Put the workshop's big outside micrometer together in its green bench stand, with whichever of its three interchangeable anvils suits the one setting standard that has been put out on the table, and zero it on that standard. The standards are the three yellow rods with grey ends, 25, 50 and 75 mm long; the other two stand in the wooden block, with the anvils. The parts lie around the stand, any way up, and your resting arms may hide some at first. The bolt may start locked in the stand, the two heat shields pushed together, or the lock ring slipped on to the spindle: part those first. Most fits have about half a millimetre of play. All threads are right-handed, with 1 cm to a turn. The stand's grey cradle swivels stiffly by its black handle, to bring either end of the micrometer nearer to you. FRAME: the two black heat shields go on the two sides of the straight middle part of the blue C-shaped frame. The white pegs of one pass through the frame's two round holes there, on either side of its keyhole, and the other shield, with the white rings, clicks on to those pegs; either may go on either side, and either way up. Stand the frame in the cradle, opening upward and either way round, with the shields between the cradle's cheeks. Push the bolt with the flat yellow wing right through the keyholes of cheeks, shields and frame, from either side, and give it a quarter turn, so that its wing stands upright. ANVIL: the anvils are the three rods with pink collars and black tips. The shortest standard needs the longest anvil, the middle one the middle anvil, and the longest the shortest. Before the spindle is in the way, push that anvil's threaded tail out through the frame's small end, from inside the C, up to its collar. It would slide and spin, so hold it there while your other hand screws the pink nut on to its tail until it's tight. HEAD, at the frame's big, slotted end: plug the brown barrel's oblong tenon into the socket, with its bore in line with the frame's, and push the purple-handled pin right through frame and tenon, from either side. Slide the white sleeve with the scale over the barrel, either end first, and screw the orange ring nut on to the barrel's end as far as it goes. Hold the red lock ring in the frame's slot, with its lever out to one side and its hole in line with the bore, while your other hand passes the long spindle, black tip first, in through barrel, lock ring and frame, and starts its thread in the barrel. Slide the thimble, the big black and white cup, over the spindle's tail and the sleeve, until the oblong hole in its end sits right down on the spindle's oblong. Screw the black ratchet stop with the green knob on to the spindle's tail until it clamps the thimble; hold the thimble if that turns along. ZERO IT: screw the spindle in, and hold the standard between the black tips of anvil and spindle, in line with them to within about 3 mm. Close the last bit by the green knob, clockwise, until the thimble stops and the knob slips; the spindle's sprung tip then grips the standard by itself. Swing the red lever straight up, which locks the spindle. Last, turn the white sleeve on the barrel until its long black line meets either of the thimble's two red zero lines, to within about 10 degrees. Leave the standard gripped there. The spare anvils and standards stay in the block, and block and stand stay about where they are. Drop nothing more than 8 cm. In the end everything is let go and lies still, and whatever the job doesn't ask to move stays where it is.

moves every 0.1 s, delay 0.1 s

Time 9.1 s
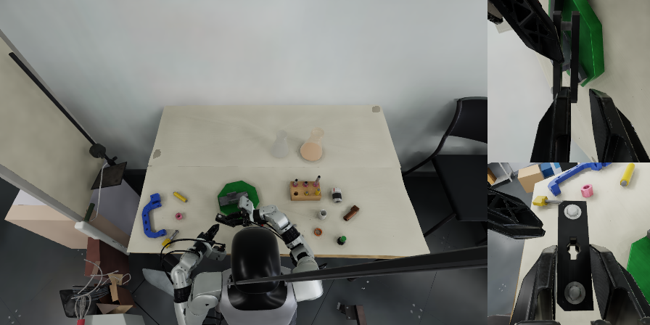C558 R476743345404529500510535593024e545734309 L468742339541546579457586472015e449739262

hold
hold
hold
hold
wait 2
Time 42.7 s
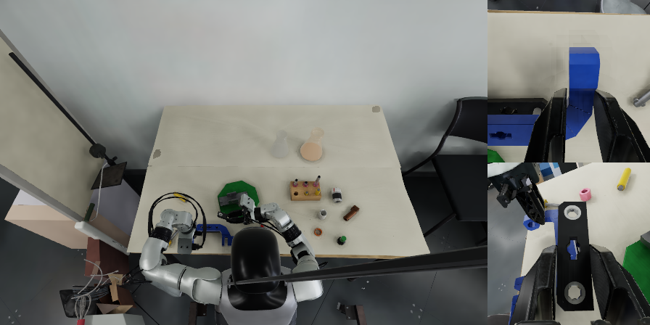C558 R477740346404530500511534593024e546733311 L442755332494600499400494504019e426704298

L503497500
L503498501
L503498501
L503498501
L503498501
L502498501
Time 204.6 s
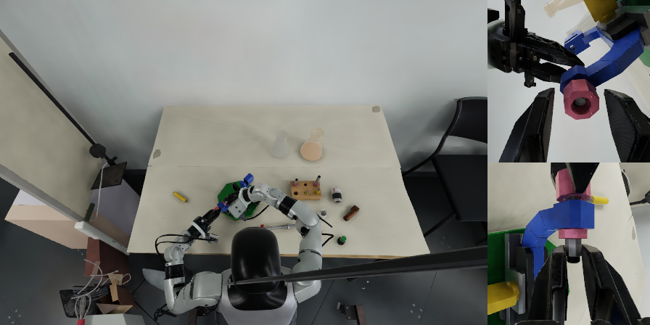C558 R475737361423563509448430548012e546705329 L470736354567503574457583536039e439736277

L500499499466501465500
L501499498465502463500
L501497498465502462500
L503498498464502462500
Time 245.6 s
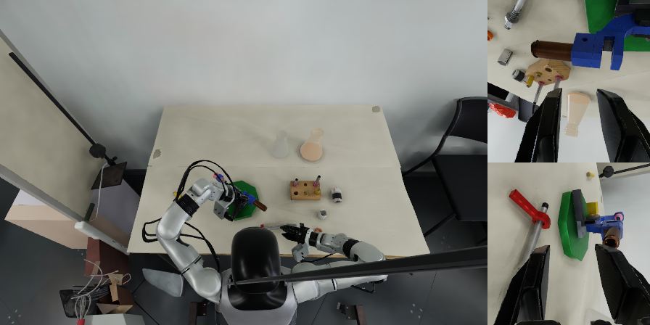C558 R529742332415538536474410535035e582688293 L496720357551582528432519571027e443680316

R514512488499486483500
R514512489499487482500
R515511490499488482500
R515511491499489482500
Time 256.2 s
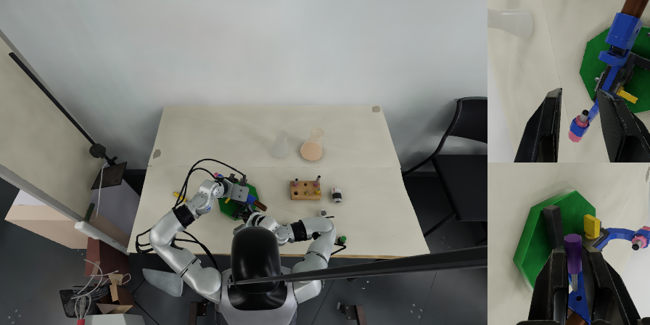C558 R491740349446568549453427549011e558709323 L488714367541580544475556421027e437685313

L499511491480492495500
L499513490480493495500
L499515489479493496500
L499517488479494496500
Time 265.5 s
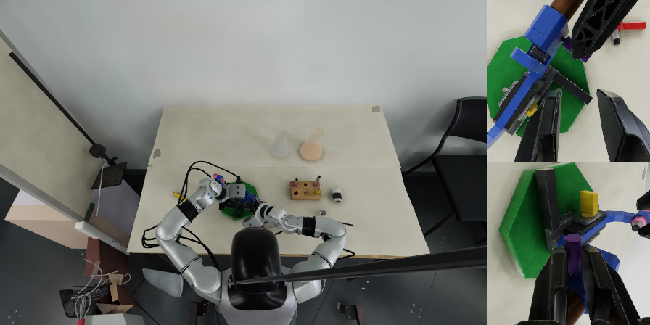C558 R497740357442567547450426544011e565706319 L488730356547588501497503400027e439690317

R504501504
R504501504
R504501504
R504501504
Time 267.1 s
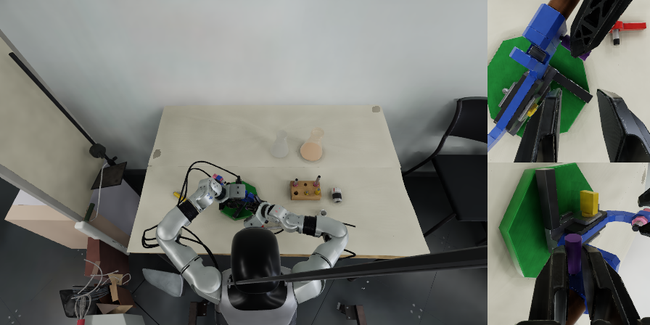C558 R498740357441567545448426542011e566705319 L488730356547588501497502400027e439690317

R505501506
R504501505
R504501505
R504501505
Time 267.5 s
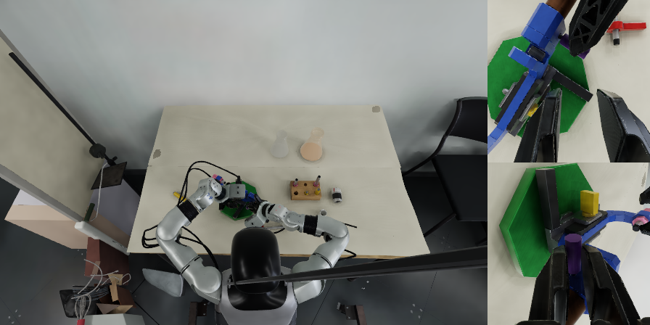C558 R498740357440567544447426542011e567705319 L488730356547588501497502400027e439690317

R504501505
R504501505
R504501505
R504501505
R504501505
R504501505
R504501505
R504501505
R505501506500501500490
R506501507500500500490
R507501508500499500490
R507501508500498500490
R506501508
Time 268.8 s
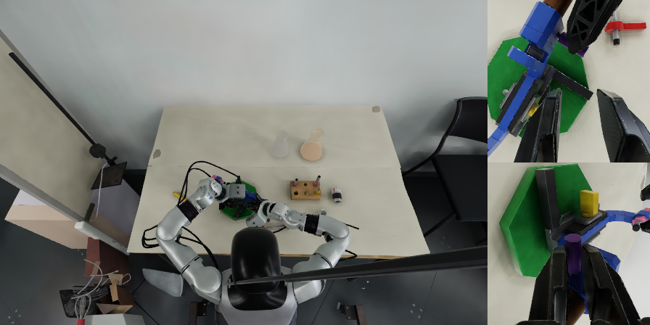C558 R498740358439567542446426540011e567704318 L488730356547588501497502400027e439690317

R505501507
R504501506501503499490
R504501506501503499490
R504501506501503499490
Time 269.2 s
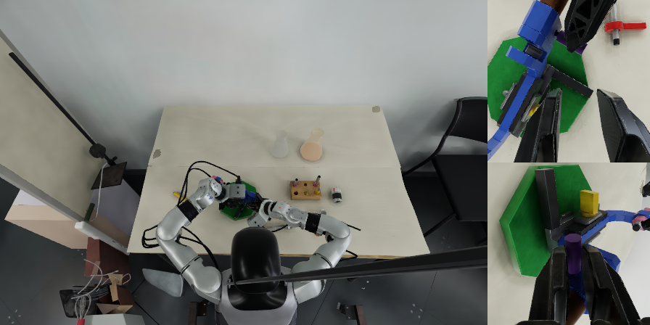C558 R499740358438567540445426539011e568704318 L488730356547588501497502400027e439690317

R504501506501503499490
R504501506501503499490
R504501506501503499490
R504501506501503499490
R504501506501503499490
R504501506501503499490
R504501506501503499490
R504501506501503499490
R502501502500500499490
R501500499500498500490
R500501497500497500490
R500500498
R499500498
hold
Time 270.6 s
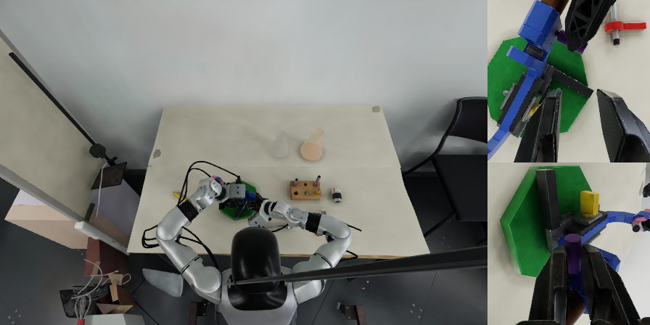C558 R499740358437567539445426538011e568703318 L488730356547588501497502400027e439690317

hold
R500500499497498494490
R501501500494498489490
R501501501494499490490
R501501501495500493490
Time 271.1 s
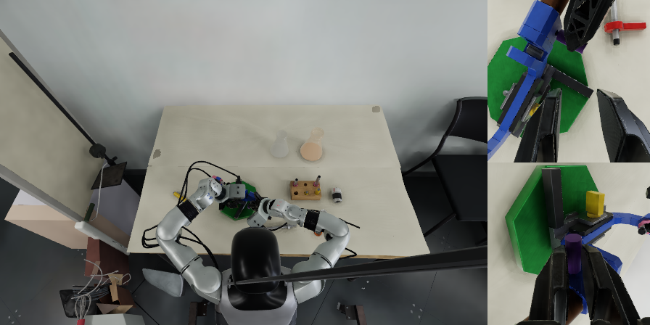C558 R499740358442573537439432540011e566702319 L488730356547588501497502400027e439690317

R499501499500499502490
R499500500504499508490
R499500501509499515490
R500500501511499517490
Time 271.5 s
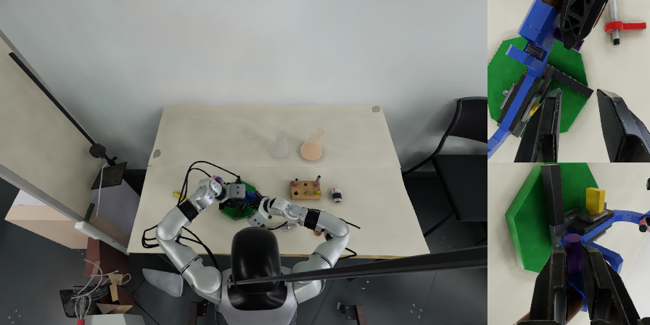C558 R500740359439570537442429540011e567702319 L488730356547588501497502400027e439690317

R500500502509499513490
R500500502506499508490
R500501502499499496490
R501501502493500487490
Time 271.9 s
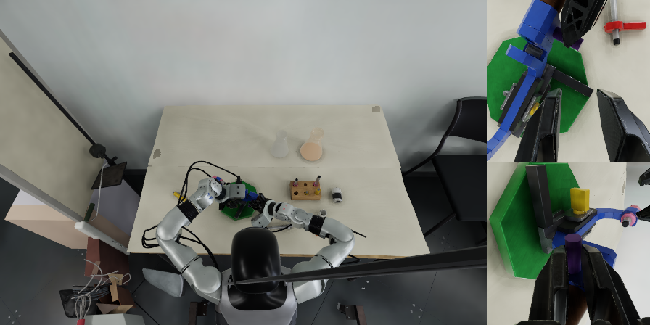C558 R500740359430558542452419533011e570705316 L488730356547588501497502400027e439690317

R501501502493500489490
R500501501496501496490
hold
hold
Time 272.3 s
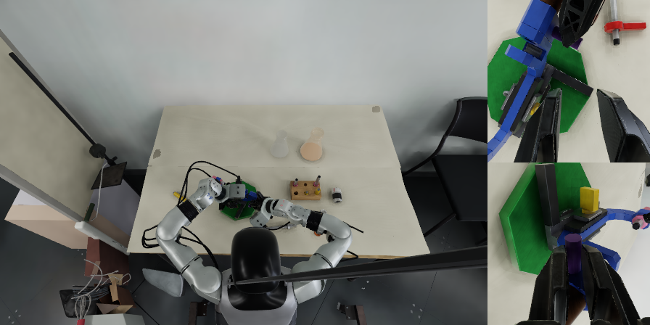C558 R500740359436567538444426536011e568703318 L488730356547588501497502400027e439690317

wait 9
R500500501
R500500500
R500500500500500500514
R500500500500500500510
R499500499500499500506
R494499495500497501500
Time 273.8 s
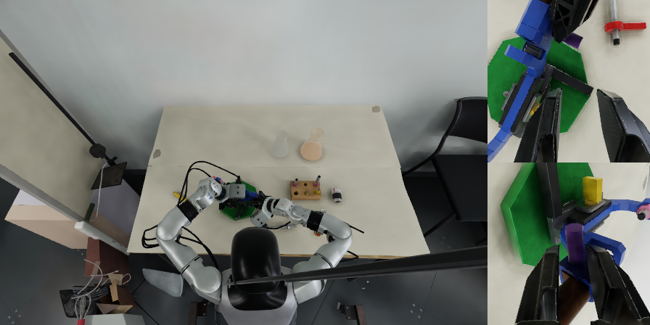C558 R502740361438568540444426539020e568703318 L488730356547588501497502400027e439690317

R495499495500497501500
R495499496500497501500
R495499496
R496499497
R497499498
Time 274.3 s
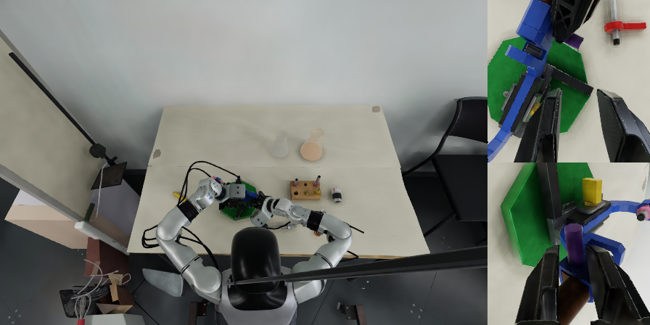C558 R502740360438568540444426538020e568703318 L488730356547588501497502400027e439690317

R497500498
R498500499
hold
hold
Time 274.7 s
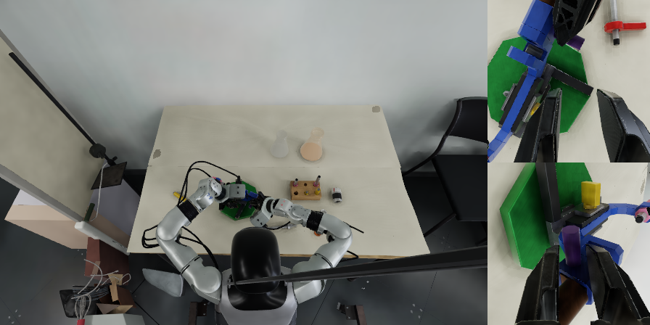C558 R501740360437567539444426538020e569703317 L488730356547588501497502400027e439690317

hold
R507488494498503501529
R514476488496506501529
R512479487495506501517
R507485491493510502500 L499504499501493498500
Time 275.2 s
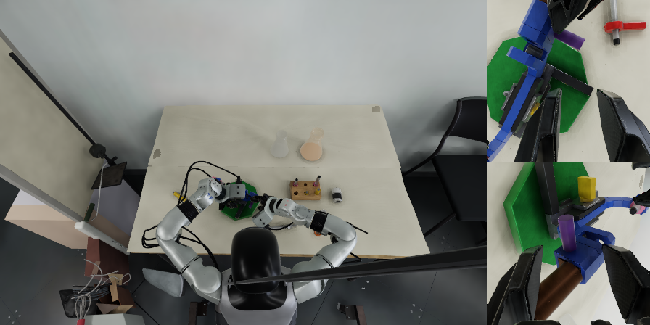C558 R504735358439568541446426541047e571700316 L488730356547588501497502400027e439690317

R507489495490515502500 L499509497502486495500
R513490497488519502500 L499511495502482493500
R517493497488521502500 L501509495503481493500
R520495497488521501500 L502508495503481493500
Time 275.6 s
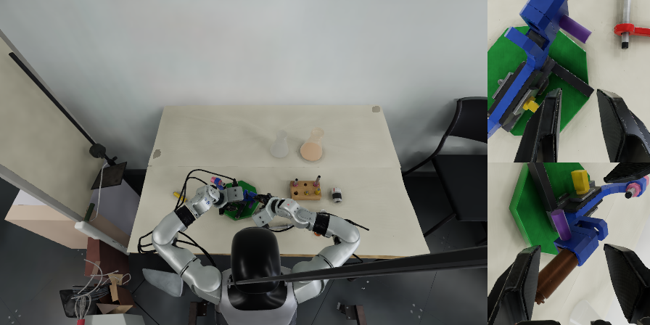C558 R507731356444571543456430557049e572698315 L486734355551585511514505401027e435692314

R520496496488521501500 L502509494503481493500
R522498497487521502500 L501509494503482492500
R524500496487521502500 L501508495503482492500
R526501497487521502500 L501507495503481492500
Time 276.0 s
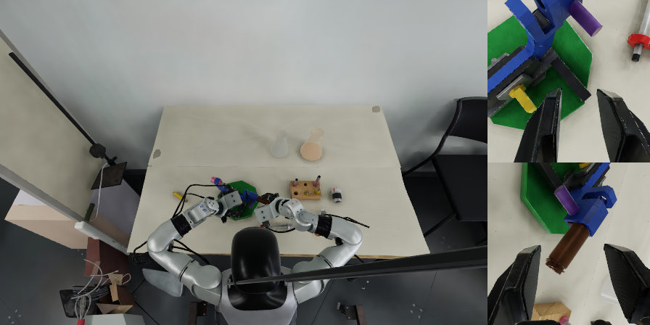C558 R514729356454576546474439575049e573696314 L486739353552581527538506408027e431696310

R526503496487521501500 L502507495503481492500
R528505496487522501500 L501507495504481492500
R529506495487522501500 L502508496504482492500
R531507496487521502500 L501508496504481492500
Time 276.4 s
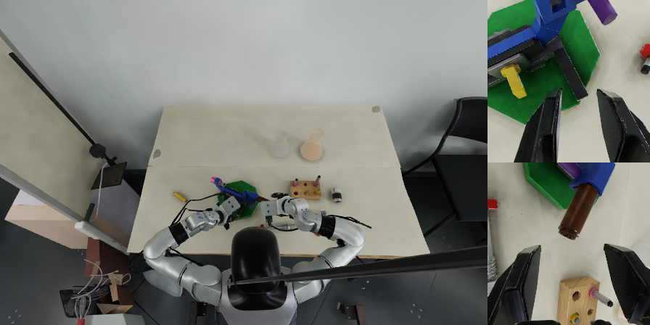C558 R522729355464582545496450587049e574695312 L485744351550576542560505420027e429700305

R532509496487521502500 L501508496504481492500
R534510497487522502500 L500508496504481492500
R534510496488522502500 L500509495503481492500
R536512496488522502500 L500511494503481492500
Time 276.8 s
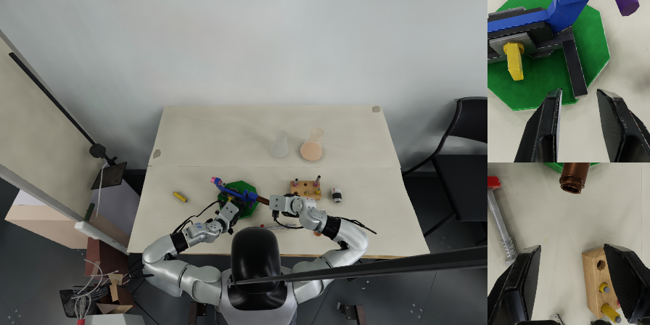C558 R533732354473587541518463591049e576695309 L485747350544569558578503437027e427704302

R537512496488521502500 L501511493503481492500
R539513497488521502500 L501506496503488495500
R539514496487521502500 L501501498502495498500
R540516496487521502500
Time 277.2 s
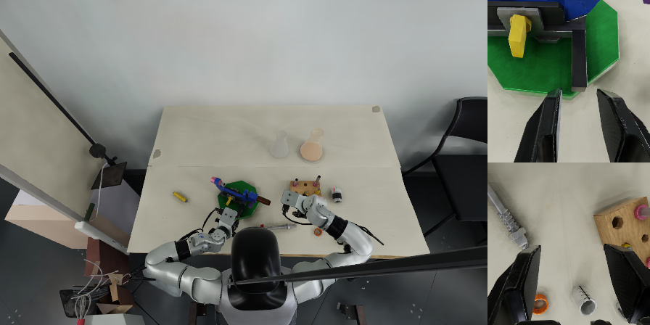C558 R545736354481592534541476588049e578694306 L484750349536564568589499454027e427710300

R541518496488521502500 L502501497
R529514496491515501500e502495495 L503501497
R529513496492514501500e501495497 L503501496
R531515495491514501500 L502500497
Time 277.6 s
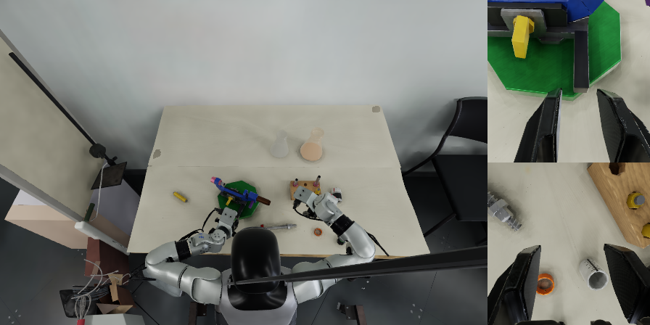C558 R557741353486595526559487579049e579694304 L484750349536564568589499454027e428710300

R531516495491514501500 L501501498
R527514496493511501500
R524513497494509500500
R521512497495507500500
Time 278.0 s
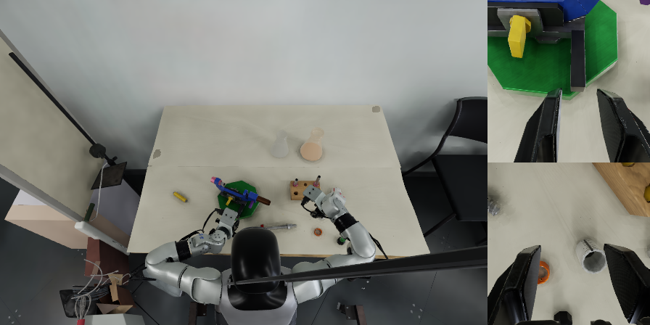C558 R565745353487597520570494571049e579694304 L485750348536564568589499454027e428710300

R518510497496506499500
R516508497497505499500
R513507497497504499500
R512507496497504499500
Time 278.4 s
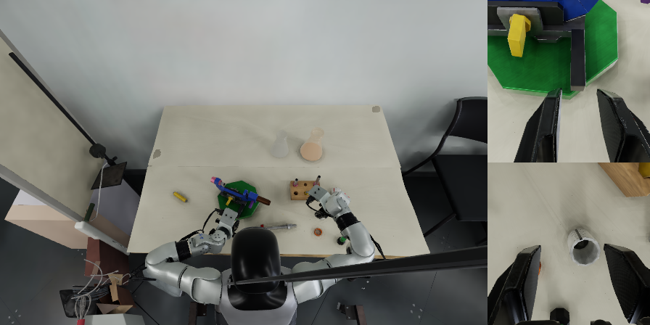C558 R570748353488598518575497567049e579695304 L485751348536564568589499454027e428710300

R511507496497504500500
R511506496497504500500
R511506497497503499500
R509505497497502499500
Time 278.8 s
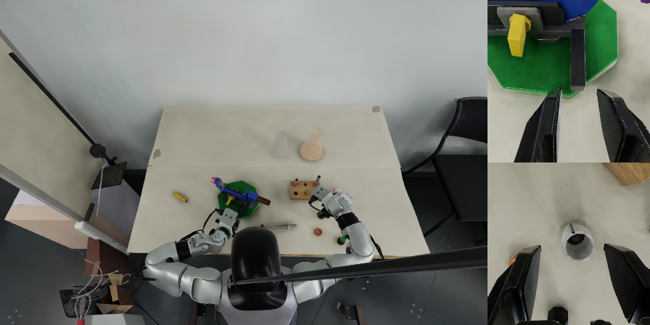C558 R573750353488598516577499564049e579696305 L485751348536564568589499454027e428710300

R506503497
R504501498
R503500498
R503500498
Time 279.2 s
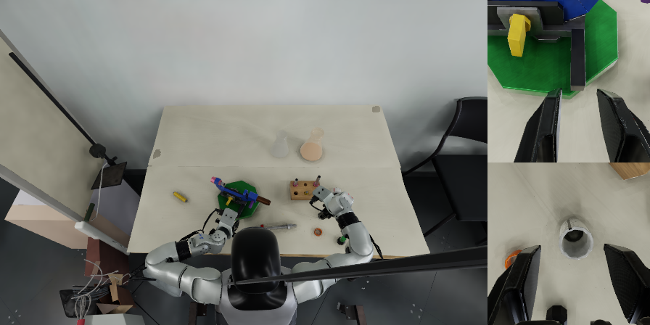C558 R573751352489598515577500563049e578696305 L485751348536564568589499454027e428710300

R504500498
R503500499
R503499499
R502499500
hold
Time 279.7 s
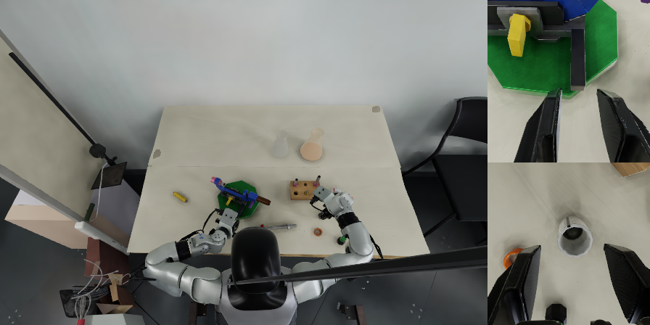C558 R574751352489598514578499563049e578696305 L485751348536564568589499454027e428710300

hold
hold
hold
L503504506500501500500
L506509511
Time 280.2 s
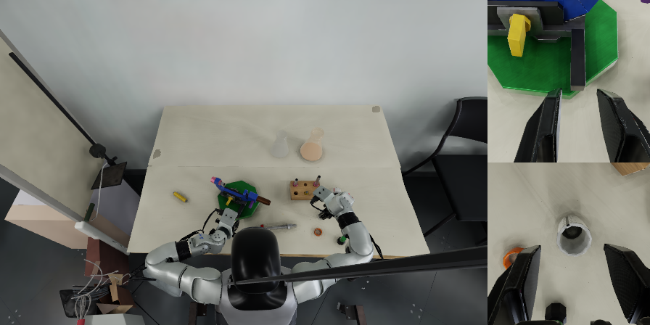C558 R574751352489598514578499563049e578696305 L485751348536564568589499454027e428711301

L506512515
L504512514
L502509512
L500504507500500501472
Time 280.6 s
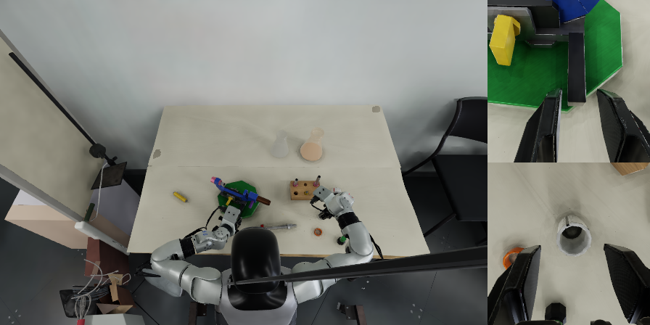C558 R574751352489598514578499563049e578696305 L487755352537564567588498453027e430714303

L499500504500500501472
L500499502500501500486
L500498502500501500486
L500498502500501500486
